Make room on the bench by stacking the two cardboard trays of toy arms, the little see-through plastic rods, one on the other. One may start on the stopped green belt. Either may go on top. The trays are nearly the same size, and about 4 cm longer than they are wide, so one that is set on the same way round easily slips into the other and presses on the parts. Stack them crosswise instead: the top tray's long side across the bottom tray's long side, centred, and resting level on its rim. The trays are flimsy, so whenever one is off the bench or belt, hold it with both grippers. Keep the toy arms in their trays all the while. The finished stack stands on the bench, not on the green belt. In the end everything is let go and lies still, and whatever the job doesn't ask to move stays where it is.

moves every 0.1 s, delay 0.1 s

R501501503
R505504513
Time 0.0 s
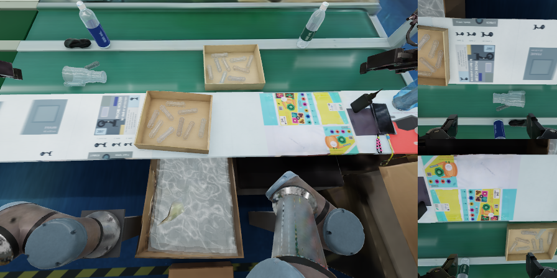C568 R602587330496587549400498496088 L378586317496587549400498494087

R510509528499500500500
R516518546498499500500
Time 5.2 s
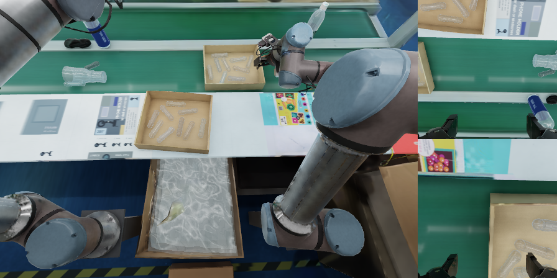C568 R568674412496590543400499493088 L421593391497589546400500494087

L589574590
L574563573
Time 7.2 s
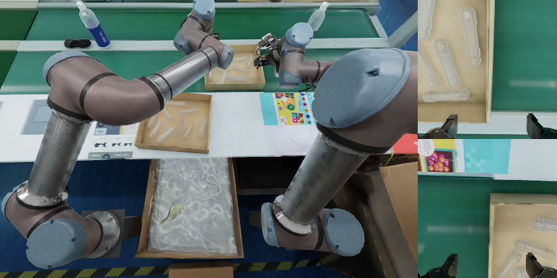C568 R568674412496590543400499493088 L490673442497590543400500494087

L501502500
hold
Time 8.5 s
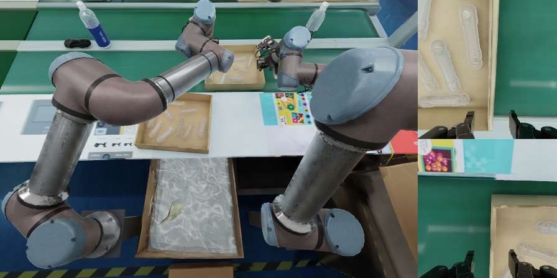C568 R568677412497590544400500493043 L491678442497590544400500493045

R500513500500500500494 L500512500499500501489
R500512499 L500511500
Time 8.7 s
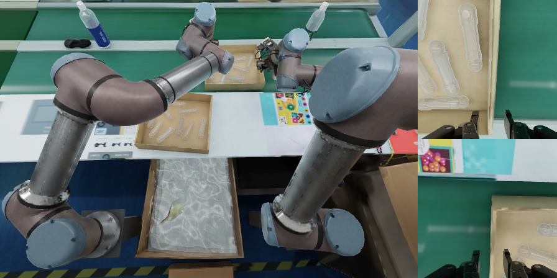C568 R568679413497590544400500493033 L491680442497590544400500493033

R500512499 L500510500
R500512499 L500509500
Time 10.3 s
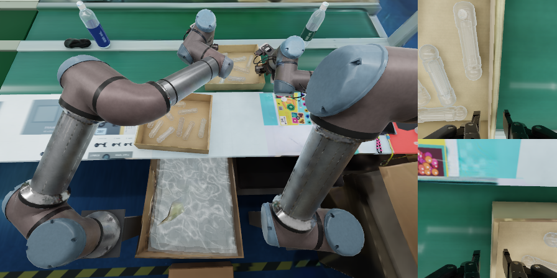C568 R568685412497590544400500493032 L491686442496590543400499493032

R500506500 L500504500
R500506500 L500504500
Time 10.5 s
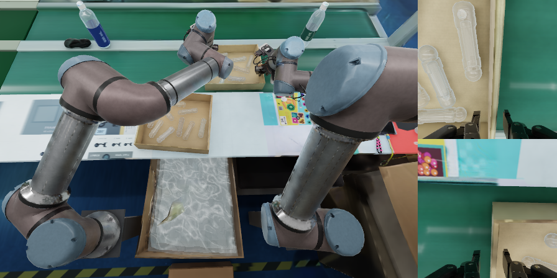C568 R568686412497590544400500493032 L491687442496590543400499493032

R500504499500500500468 L500502500500500499468
R500503499500500500468 L499501500500500499468
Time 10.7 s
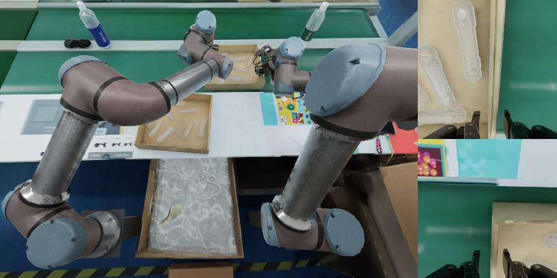C568 R568686413497590544400500493032 L491687442496590543400499493032

R500502499500500500468 L499500500500500500468
R500502499
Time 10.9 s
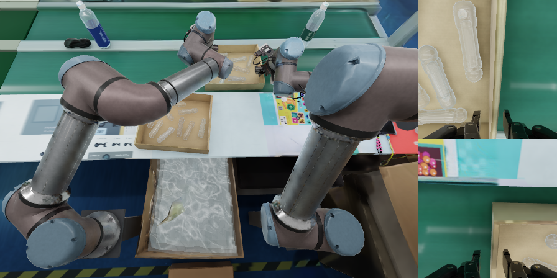C568 R568686413497590544400500493026 L491687443497590543400500493028

R500502499499500500480 L499500500500500500477
R501502499499500500492 L498500500500500500491
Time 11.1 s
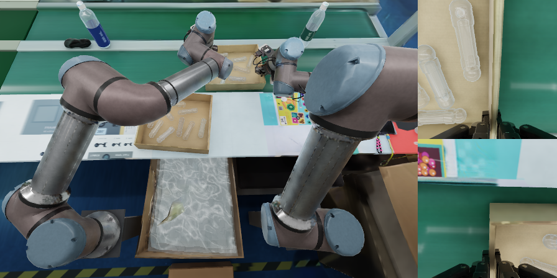C568 R568687413497590544400500493009 L491687442497590543400500493009

R501502500499500500492 L498500500500500500491
R501502500499500500492 L498500500500500500491
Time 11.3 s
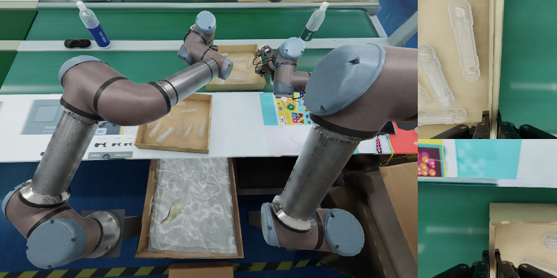C568 R568687412497590544400500493009 L491687442497590543400500493009

hold
hold
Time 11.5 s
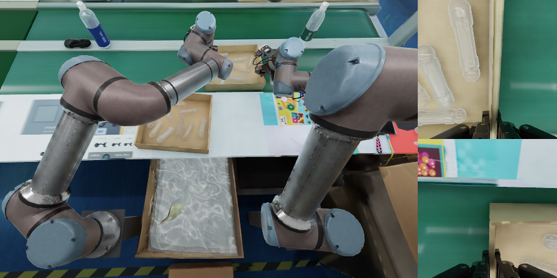C568 R568687412497590544400500493009 L491687442497590543400500493009

hold
R501497499 L498495500
R501493499 L498491500
R500481498 L498479499
R499469497 L497467498
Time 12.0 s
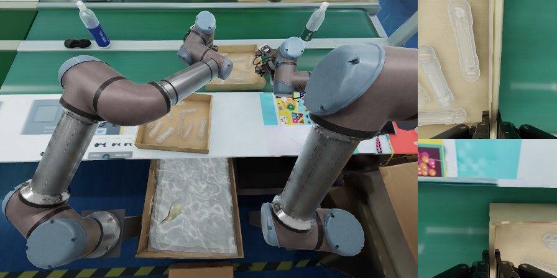C568 R568687412497590543400500493009 L491687442497590543400500493009

R496452494 L494451495
R493440491 L491439491
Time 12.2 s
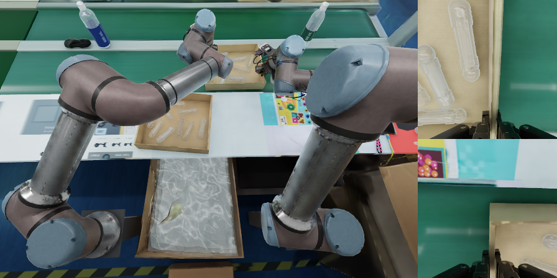C568 R568684412497590543400500493009 L491685442497590543400500493009

R490439488 L488438487
R488441485 L486440485
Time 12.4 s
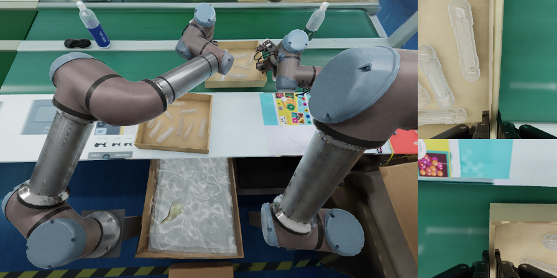C568 R567678411497590543400500493009 L490678441497590543400500493009

R489453487 L487452486
R490463488 L489463488
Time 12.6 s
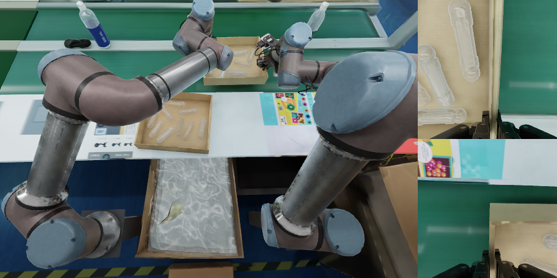C568 R565671409497590543400500493009 L489671439497590543400500493009

R493476491 L492475492
R496485495 L495484495
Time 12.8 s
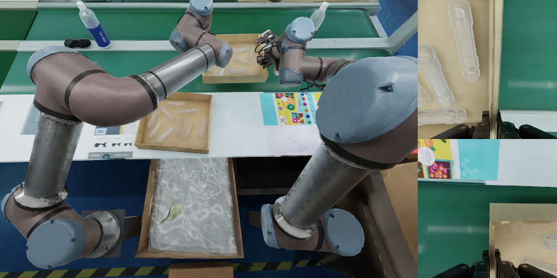C568 R564666408497590543400500493009 L487667437497590543400500493009

R498491497 L496490497
R499494499 L498493499
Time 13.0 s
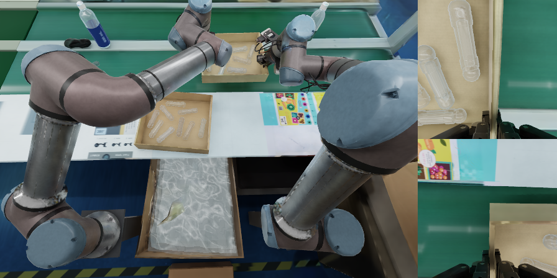C568 R564664407497590543400500493009 L487665437497590543400500493009

R500495499 L498495500
R500496500 L499496500
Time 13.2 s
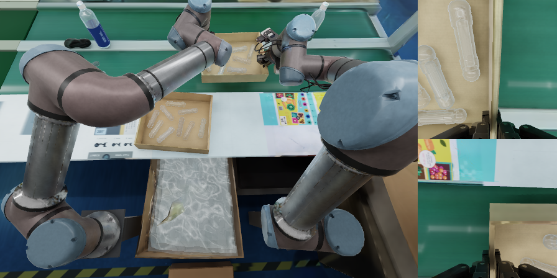C568 R563664407497590543400500493009 L487664436497590543400500493009

R500497500 L499497501
hold
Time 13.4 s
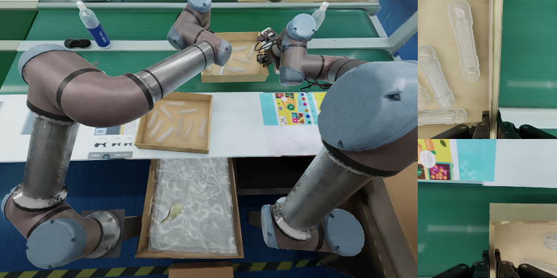C568 R563663407497590543400500493009 L486664436497590543400500493009

hold
hold
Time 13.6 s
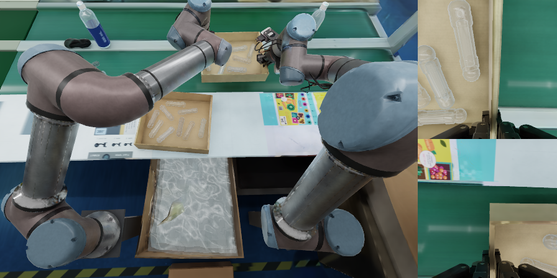C568 R563663407497590543400500493009 L486663436497590543400500493009

hold
R499499499500499500492 L497500496500498500491
R498499499500497500492 L493500491500497500491
R496499498500496500492 L490500486500495500491
R496500498500496500492 L491501487501495500491
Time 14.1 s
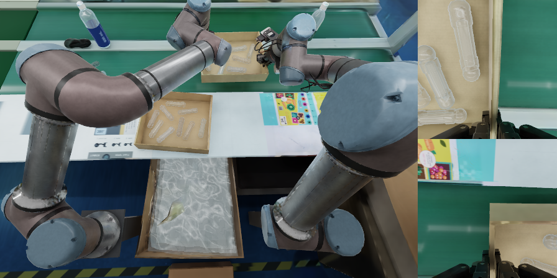C568 R563663406496590543400500492009 L486663435497590543400500492009

R496500497500496500492 L490501485501495500491
R495500497500495500492 L490501484501495500491
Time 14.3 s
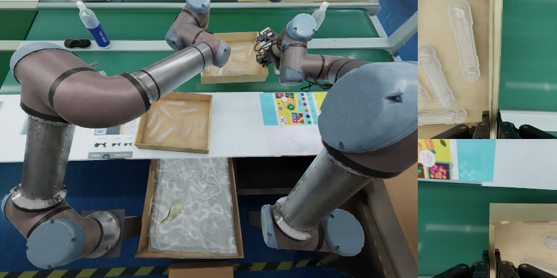C568 R562663406496590543400500490009 L485663433496590543400500490009

R494500497500495500492 L489501482500494500491
R494500497500494499492 L488501481500494500491
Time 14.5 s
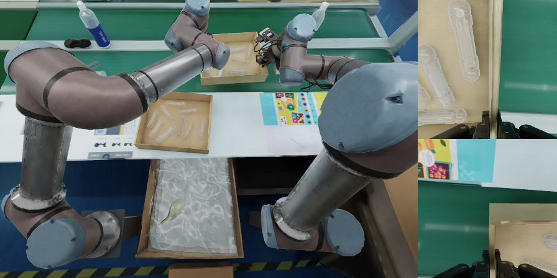C568 R562663406495590543401500488009 L483663432495590543401500488009

R493500497500494499492 L488501480500493500491
R493500496500494500492 L488501479500493500491
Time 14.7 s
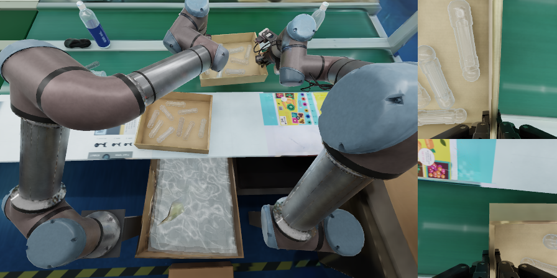C568 R561663405494590543401500486009 L482663429494590543401500486009

R493500496500493500492 L487500479500493500491
R493500496500494500492 L488500480500494500491
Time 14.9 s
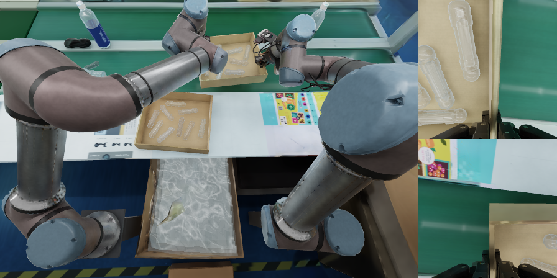C568 R560663405493590543401500484009 L480663427493590542401500483009

R493500497500494500492 L488500480500494500491
R493500497500494500492 L488501480500494500491
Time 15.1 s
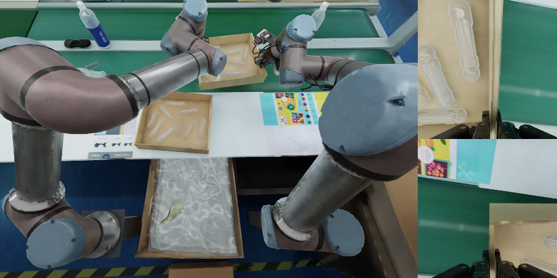C568 R559663404492590542402500481009 L479663424492590542402500480009

R493500497500494500492 L488501479501493500491
R492500497500493500492 L489501479501493500491
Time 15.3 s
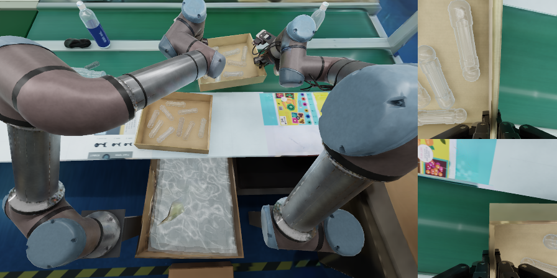C568 R558663404491590542402500478009 L477663422491590542402500478009

R492500497500493500492 L488501479501493500491
R492500497500493500492 L488501479500493500491
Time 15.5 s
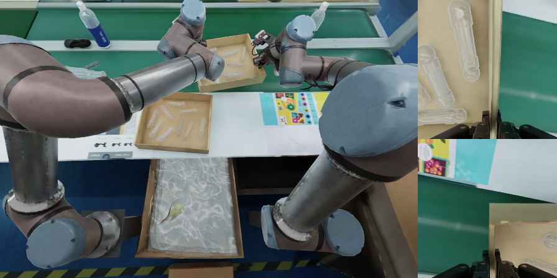C568 R557663404489590542403500476009 L476663419490590542403500475009

R492500496500493500492 L488501479500493500491
R492500496500493500492 L489501479500493500491
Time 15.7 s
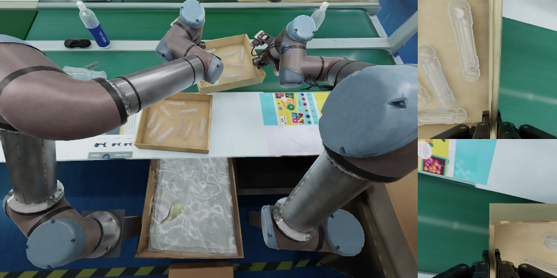C568 R556663403488590541404500473009 L475663416488590542404500473009

R494500497500495500492 L491501484500495500491
R493500497500495500492 L491501484500495501491
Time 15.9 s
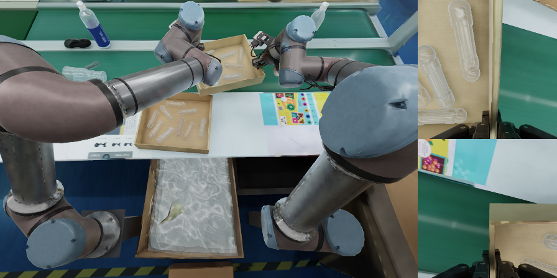C568 R555663403487590541405500470009 L473663414487590541405500470009

R493500498500495500492 L491501483500495501491
R492500497500495500492 L490501481500494500491
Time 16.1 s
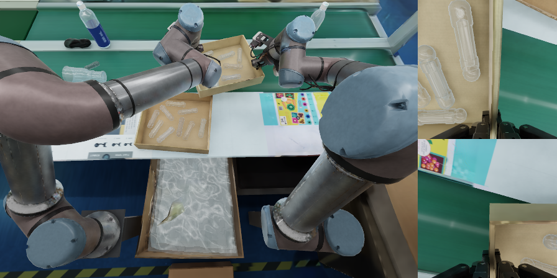C568 R554663402486590541405500468009 L472663412486590541405500468009

R492499497500494500492 L490501479500494500491
R491499497501494500492 L490501478500493500491
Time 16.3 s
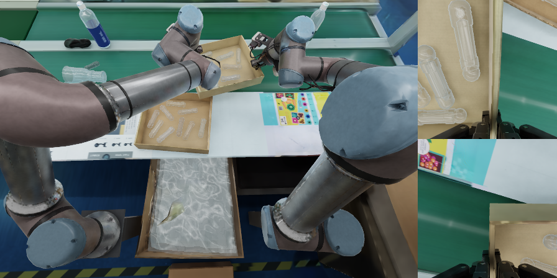C568 R553663402485590540406500466009 L471663409485590541406500466009

R491499497501493500492 L490501478500493500491
R491499497501493500492 L490501478500493500491
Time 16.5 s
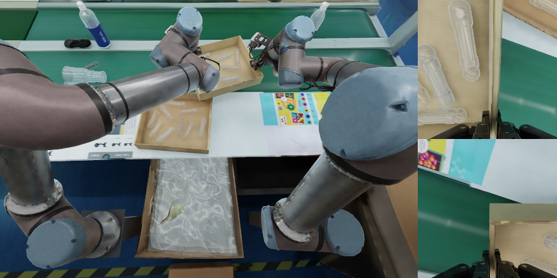C568 R552663402484590540407500464009 L470663407484590540407500463009

R490499497500493500492 L489501478500493500491
R493499498500495500492 L492501483500495500491
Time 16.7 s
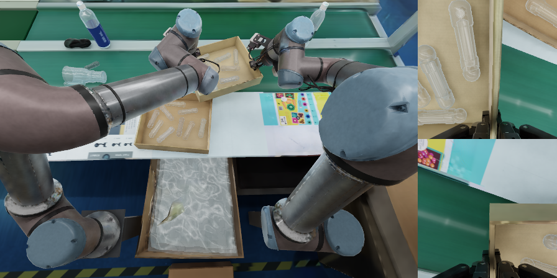C568 R551663401483590540408500461009 L469663404483590540408500461009

R492500498500495500492 L492501483500495500491
R492500498500495500492 L492501483500495500491
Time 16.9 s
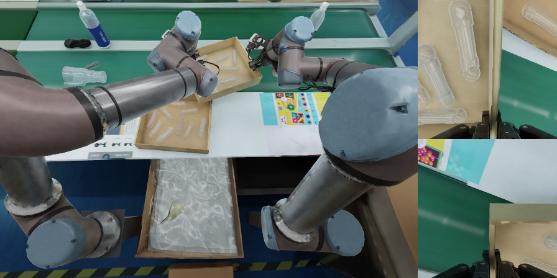C568 R550663401482590539409500459009 L467663402482590539409500458009

R491499498500494499492 L491501481500494500491
R490499498500494499492 L491501479500494500491
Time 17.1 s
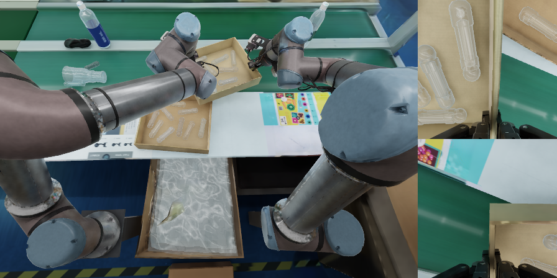C568 R549663400481590539410500457009 L466663400482590539410500457009

R490499498500493500492 L491501478500493500491
R490499498500493500492 L491501477500493501491
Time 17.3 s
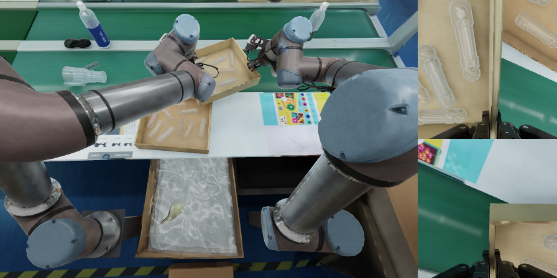C568 R548663400480590538411500455009 L465663397481590538411500454009

R490499498501493500492 L491501477500493501491
R489499498501493500492 L490501477500493501491
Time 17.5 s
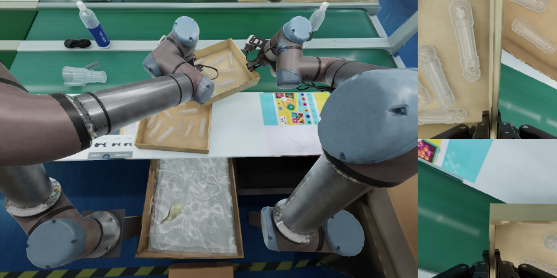C568 R546663399479590538412500452009 L464663394479590538412500452009

R492499499501495500492 L493502483500495500491
R491499498500495500492 L493502482500495500491
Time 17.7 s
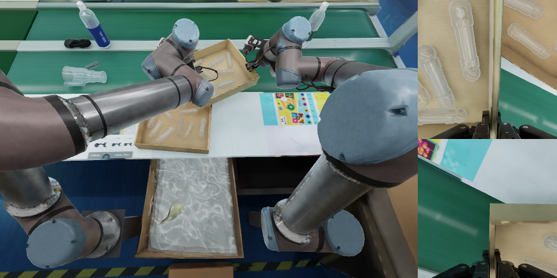C568 R545663399478590537414500450009 L463663392478590537414500449009

R491499498500495500492 L493502482500495500491
R490499498500494500492 L492502480500494500491
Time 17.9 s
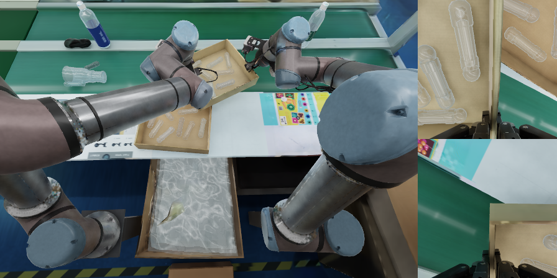C568 R544663399477590537415500448009 L462663390477590537415500448009

R489499498500494500492 L492501478500493500491
R488499498500493500492 L492501477500493500491
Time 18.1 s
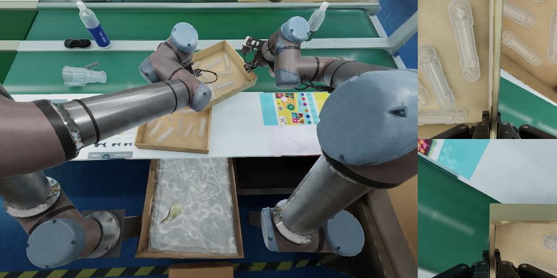C568 R543663398477590536416500446009 L461663387477590536416500446009

R488499498500493500492 L491501477500493500491
R488499498500493500492 L491501477500493500491
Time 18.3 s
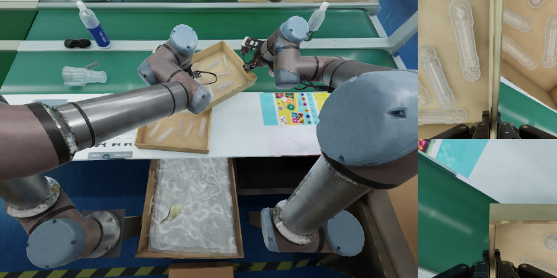C568 R541663398476590535417500444009 L460663385476590536418500443009

R488499498501493500492 L491502477500493500491
R491500498501495500492 L494502482500495500491
